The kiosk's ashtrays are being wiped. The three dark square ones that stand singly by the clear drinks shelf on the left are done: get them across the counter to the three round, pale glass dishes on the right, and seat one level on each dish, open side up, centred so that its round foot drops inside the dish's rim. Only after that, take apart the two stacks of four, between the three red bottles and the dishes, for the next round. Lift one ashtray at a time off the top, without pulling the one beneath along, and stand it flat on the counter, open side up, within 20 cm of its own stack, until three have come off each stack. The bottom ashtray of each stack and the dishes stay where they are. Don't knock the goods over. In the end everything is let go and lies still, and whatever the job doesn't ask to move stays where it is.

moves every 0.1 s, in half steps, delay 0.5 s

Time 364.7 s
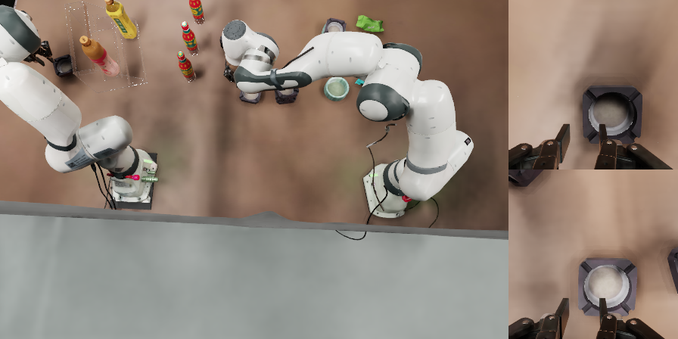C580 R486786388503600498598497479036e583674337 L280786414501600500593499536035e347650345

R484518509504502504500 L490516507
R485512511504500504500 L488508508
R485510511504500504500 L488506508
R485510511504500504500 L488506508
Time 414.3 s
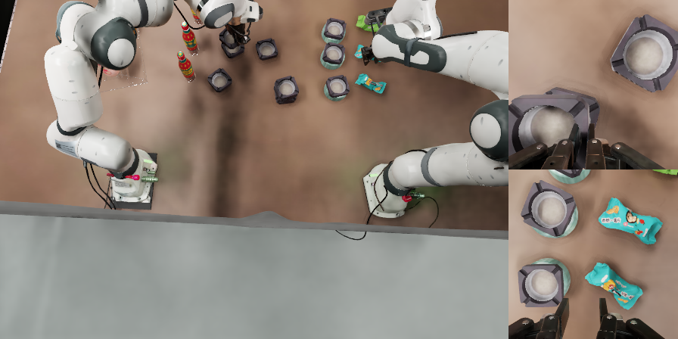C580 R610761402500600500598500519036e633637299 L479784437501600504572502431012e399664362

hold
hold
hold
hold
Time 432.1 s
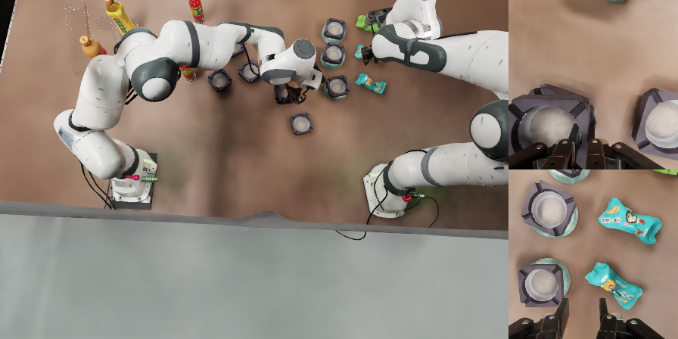C580 R610761402500600500598500519036e633637299 L535790377501600500547500412012e427676350

L486428496
L483448491494500503490
L482472486493500504490
L482488484491500505490
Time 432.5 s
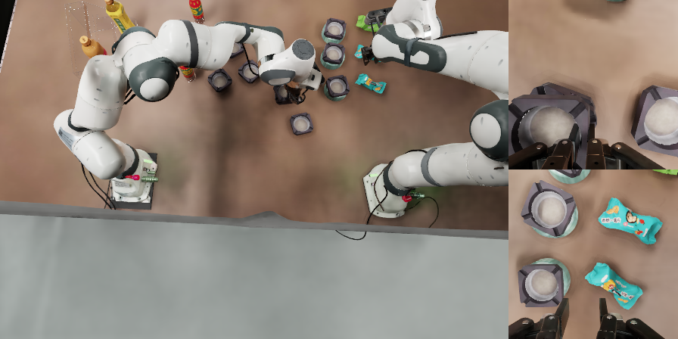C580 R610761402500600500598500519036e633637299 L534788377501600501546501411012e427674349

L482494484491500505490
L482492484491500505490
L488490487493502504490
L493490493
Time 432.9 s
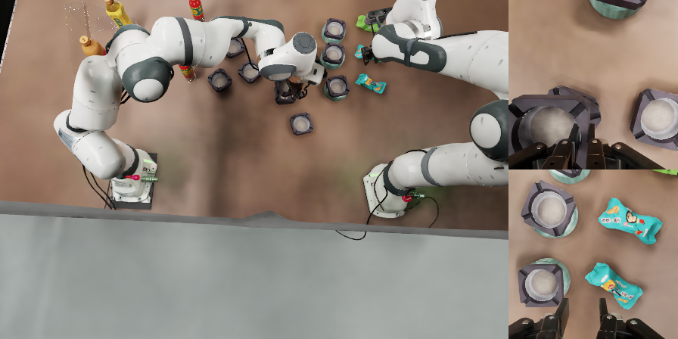C580 R610761402500600500598500519036e633637299 L535780379503600504547502412012e425671347

L496492498
L500494500
L500498500
hold
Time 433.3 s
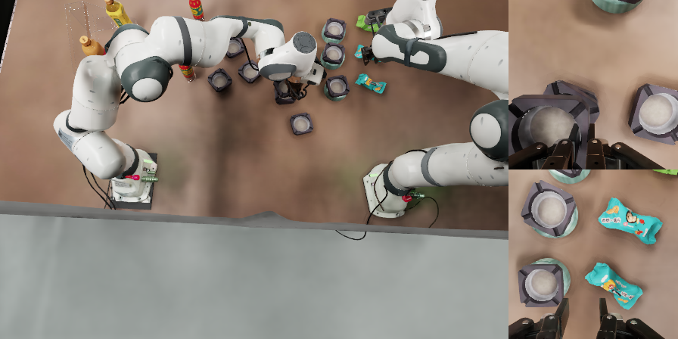C580 R610761402500600500598500519036e633637299 L534780378501600502547501412012e424670348

hold
hold
L487504479
L474506459
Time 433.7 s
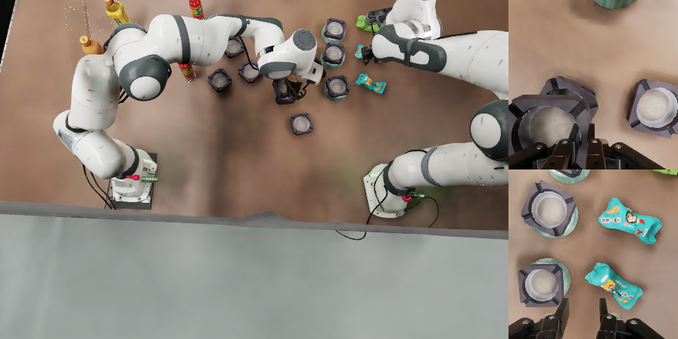C580 R610761402500600500598500519036e633637299 L533779377500600500547500412012e424670348

L452512417
L437516385
L432528362503496494490
L427538350503494494490
L439550369504494496490
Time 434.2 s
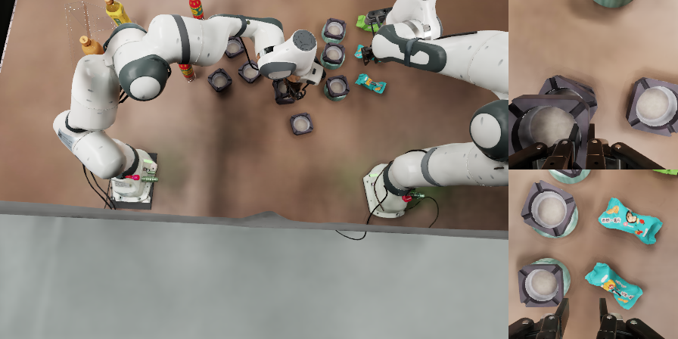C580 R610761402500600500598500519036e633637299 L532779376500600500546500411012e423669347

L453558391504494496490
L475558428506496495490
L492558459505496493490
L504550486506496492490
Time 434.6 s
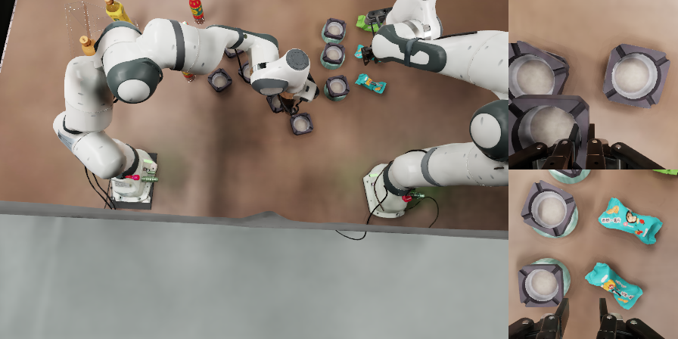C580 R610761402500600500598500519036e633637299 L525782359498600498544499410012e420663343

L511546501506496492490
L517540507505496493490
L521536505505496493490
L524528503505498493490
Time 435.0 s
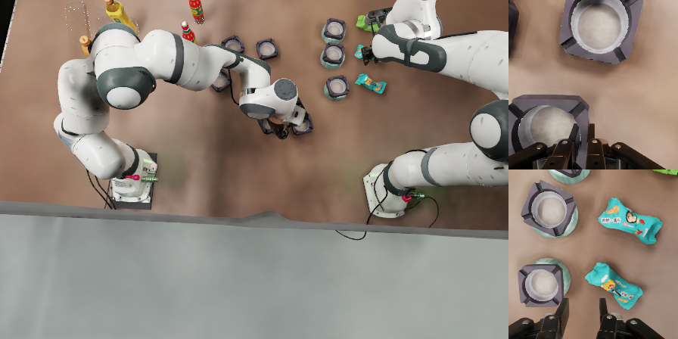C580 R610761402500600500598500519036e633637299 L517791341497600497545499411012e419659339

L524522503505498493490
L524516500505498493490
L525512501505498493490
L524512503505498493490
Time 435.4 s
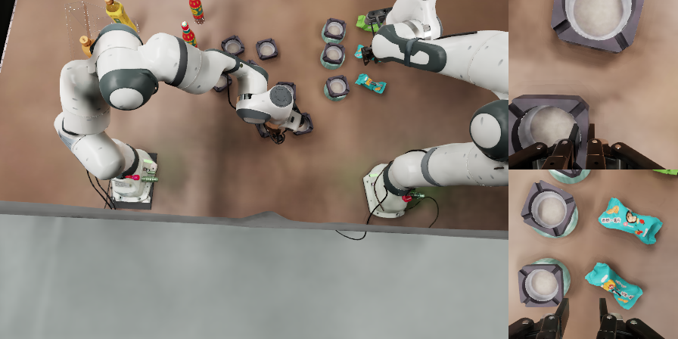C580 R610761402500600500598500519036e633637299 L515796340498600498546499411012e420660339

L524512503505498493490
L520510501503498494524
L516508499502498496524
L506492500501498499523
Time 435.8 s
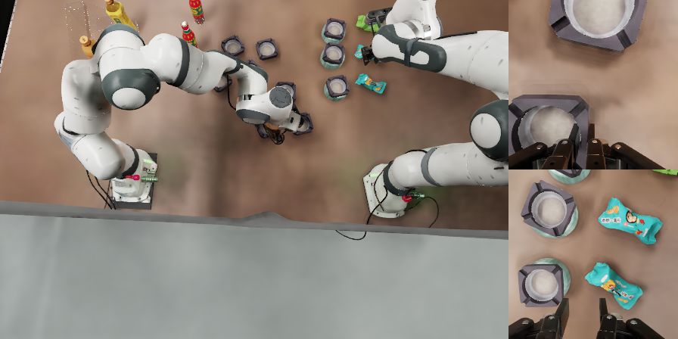C580 R610761402500600500598500519036e633637299 L515797340498600498546499411012e421661339

L494478500500498500514
L494450505500500500505
L494426511
L504402540499514501500
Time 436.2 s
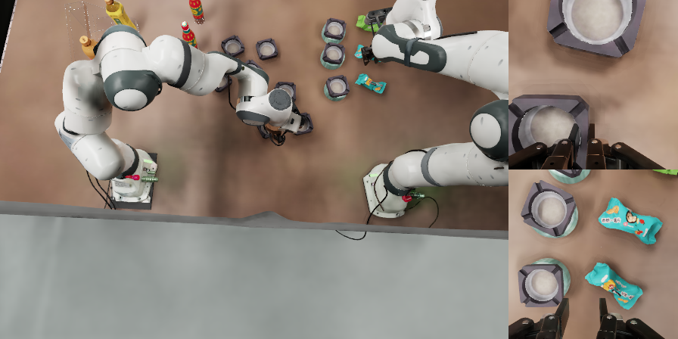C580 R610761402500600500598500519036e633637299 L517798340500600500546500411017e421661339

L509388567498526504500
L519396604497546506500
L527410629497562506500
L530436632495568507500
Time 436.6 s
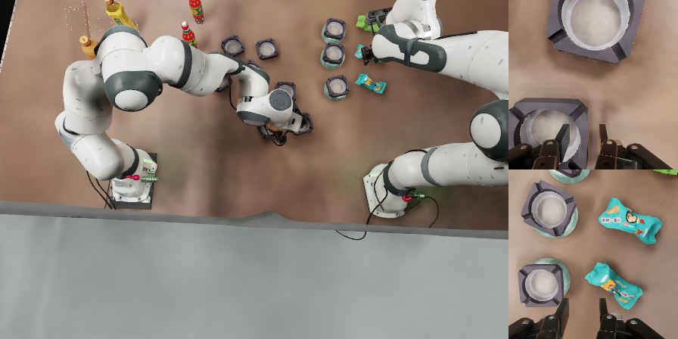C580 R610761402500600500598500519036e633637299 L518797341502600501547500412036e421661339

L533458624493568507500
L533478599490556507500
L531492582490546507500
L522498548490530507500
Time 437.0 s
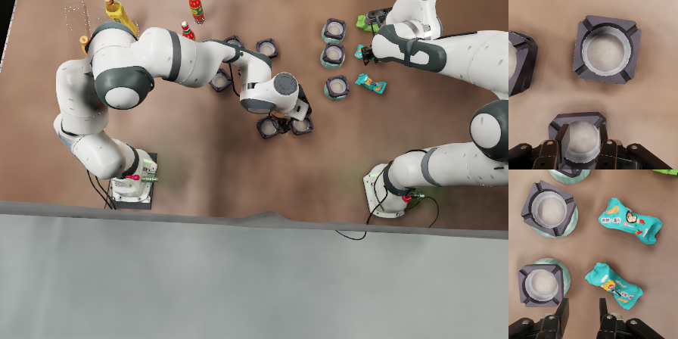C580 R610761402500600500598500519036e633637299 L522785349503600503538501408036e418658339

L513500521491520505500
L504498502491512505500
L497494494493510504500
L495490494494508505500
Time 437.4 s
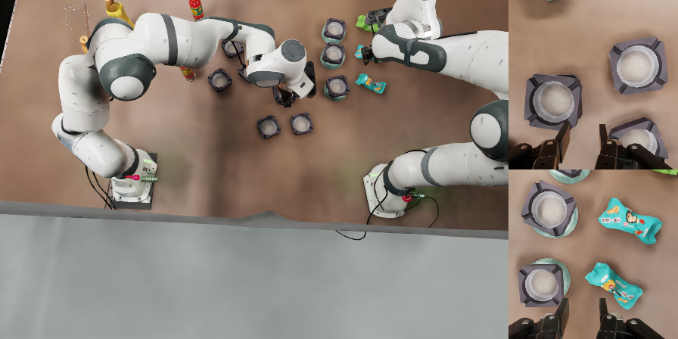C580 R610761402500600500598500519036e633637299 L527776372503600504506504400036e417662345

L490490495494506505500
L493492498496504504500
L494496500
hold
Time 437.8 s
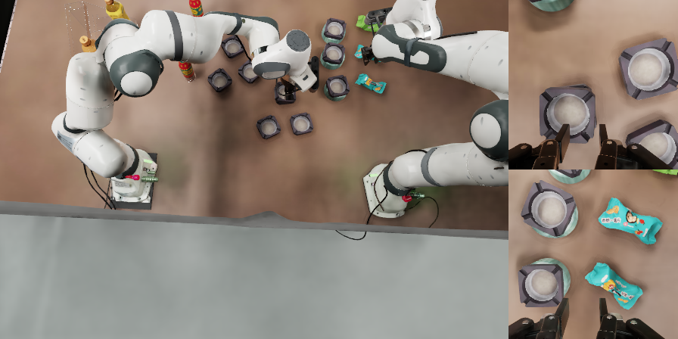C580 R610761402500600500598500519036e633637299 L530777377502600502498502400036e420667349

hold
hold
hold
hold
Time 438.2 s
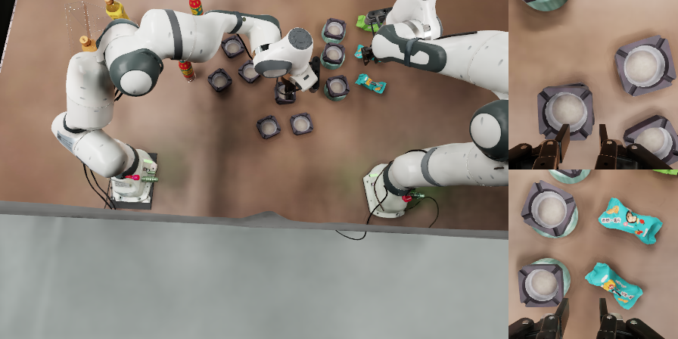C580 R610761402500600500598500519036e633637299 L530775377500600501495501400036e420667349

hold
hold
hold
L500524500
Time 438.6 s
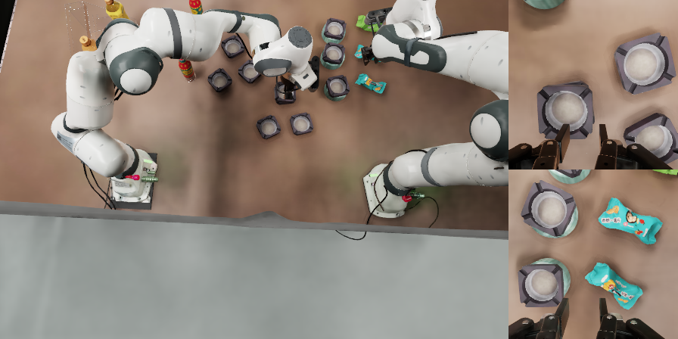C580 R610761402500600500598500519036e633637299 L529776377500600500495500400036e419668350

L500548500
L501574499
L503592500
L506588503
L508578503504498496500
L508558503504498496500
L508542506506498495500
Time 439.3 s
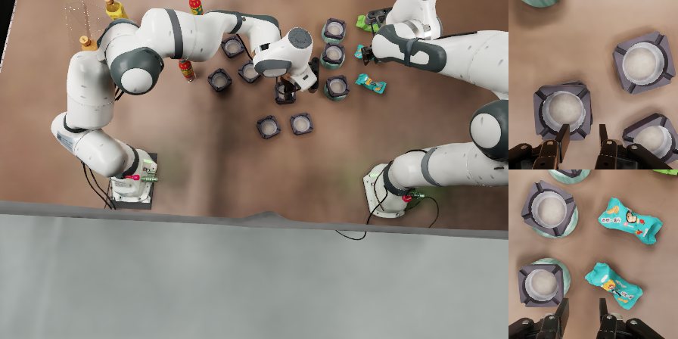C580 R610761402500600500598500519036e633637299 L529778376499600499495499400036e420669351

L510524508506496495500
L508512509507496496500
L507506507507496496500
L508504506507496496500
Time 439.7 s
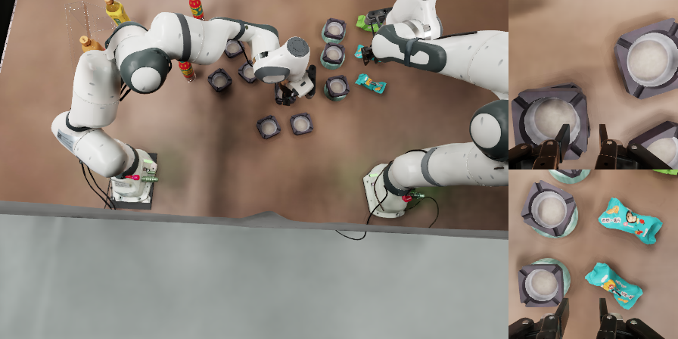C580 R610761402500600500598500519036e633637299 L529790376499600497494497400036e422674353

L508504506507498496500
L507504507507498496500
L503504506506498497465
L500502503504498499465
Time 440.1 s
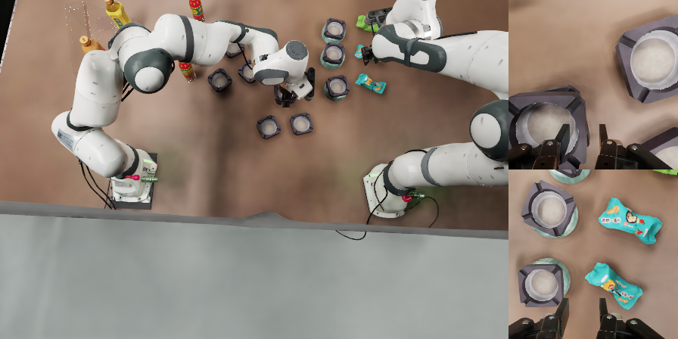C580 R610761402500600500598500519036e633637299 L529794375499600497494497400036e423676354

L496500501503498500468
L494498500500500500478
L490498498500500500487
L489500497500500500488
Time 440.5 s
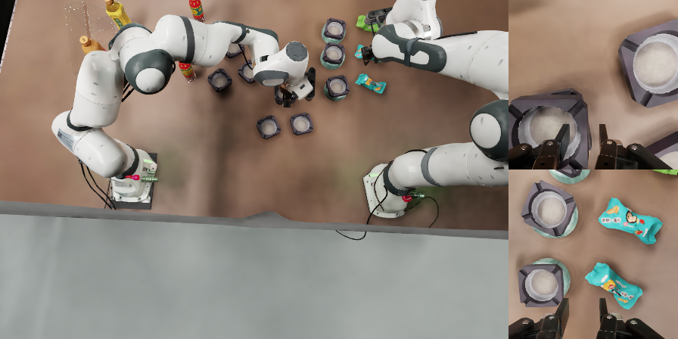C580 R610761402500600500598500519036e633637299 L530794376500600498494498400034e424676354

L483492493499500501488
L478486490499500501488
L479474492
L481462493
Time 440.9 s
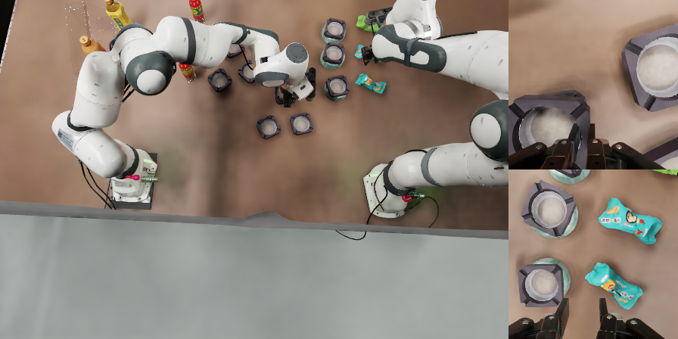C580 R610761402500600500598500519036e633637299 L530794377501600500495500400013e424676353

L486438496
L490418495
L490430492
L485450489494500503490
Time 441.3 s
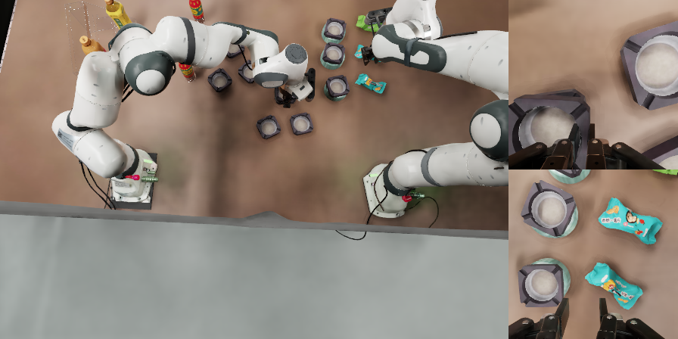C580 R610761402500600500598500519036e633637299 L530794376501600500495500400013e424675353

L482472486493502504490
L481488485491502505490
L482494484491502505490
L484492485491502505490
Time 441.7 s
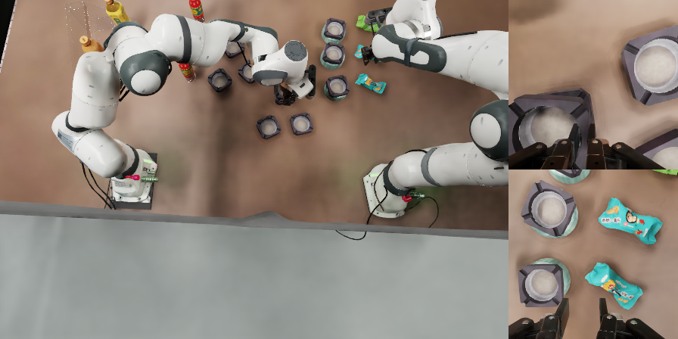C580 R610761402500600500598500519036e633637299 L530788377502600502495502400012e422672351

L489492488493502504490
L493492493
L497494497
L500496500
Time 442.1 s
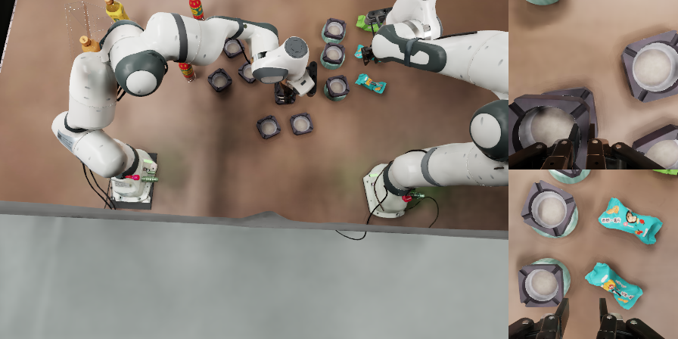C580 R610761402500600500598500519036e633637299 L530784377502600503496503400012e421669350

hold
hold
hold
hold
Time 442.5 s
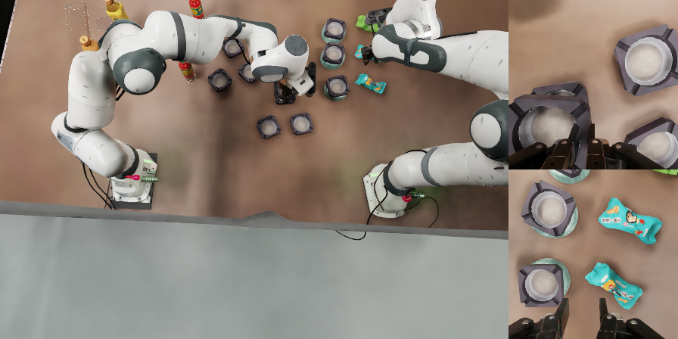C580 R610761402500600500598500519036e633637299 L528783376500600499495499400012e420669351

L479500497
L456498493
L412500485
L377502477
L354514473
L339524470
L358538471504500496490
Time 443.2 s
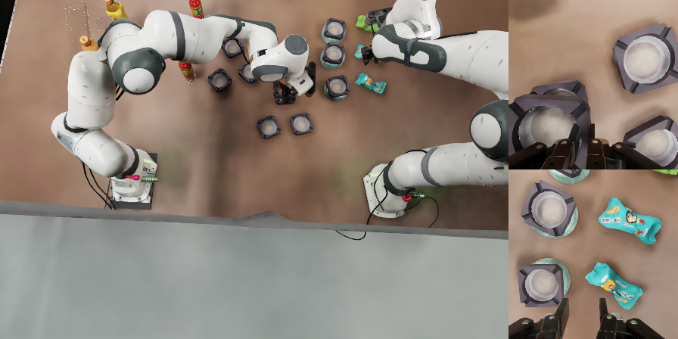C580 R610761402500600500598500519036e633637299 L527783375500600499495499400012e419668351

L382546474503500494490
L425548479503500494490
L457548485505500493490
L483542493505502493490
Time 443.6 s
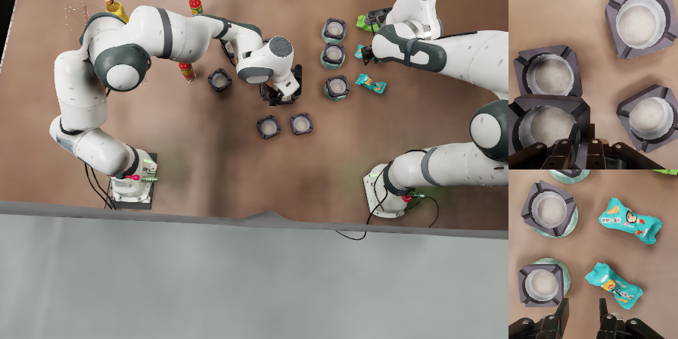C580 R610761402500600500598500519036e633637299 L515784373498600498495498400012e413662350

L497536500505502493490
L507530505505500493490
L514528504505500493490
L517524504505498493490
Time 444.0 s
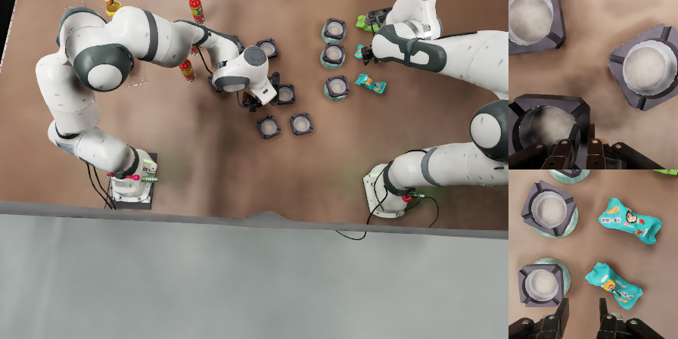C580 R610761402500600500598500519036e633637299 L495792369498600497495497400012e404654346

L520520501505498493490
L518516500503498494490
L518514500503498494490
L520514501503498494490
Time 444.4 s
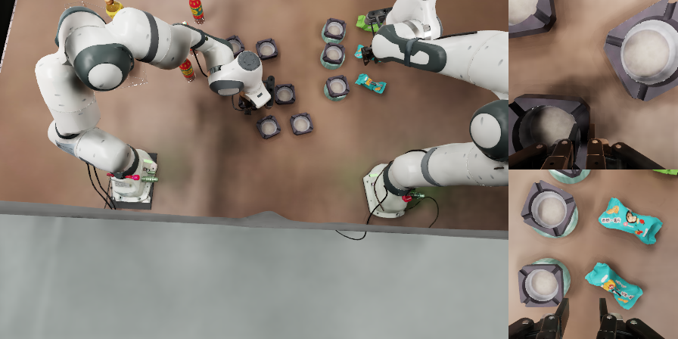C580 R610761402500600500598500519036e633637299 L491796369498600498494498400012e404654347

L520514501503498494490
L516512499503498494523
L513508499503500497523
L501492499501500499523
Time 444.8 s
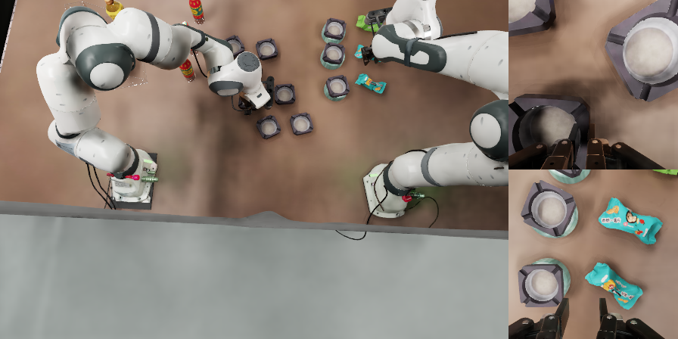C580 R610761402500600500598500519036e633637299 L491797369498600498494498400012e405655347

L492478497500500500513
L492452500500500500505
L492426500
L496390501
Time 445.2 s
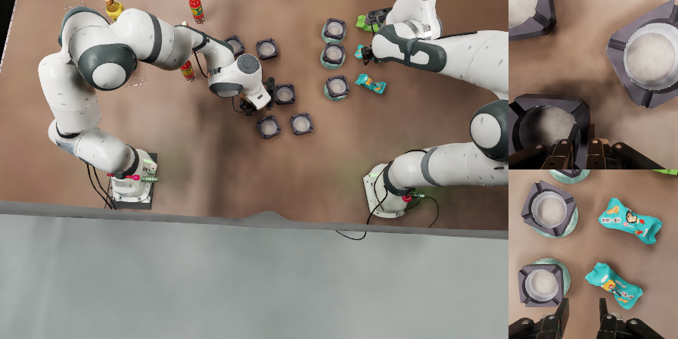C580 R610761402500600500598500519036e633637299 L493798369500600499495499400017e405656348

L493364504
L488364505
L488372505500504506500
L484412501500504506500
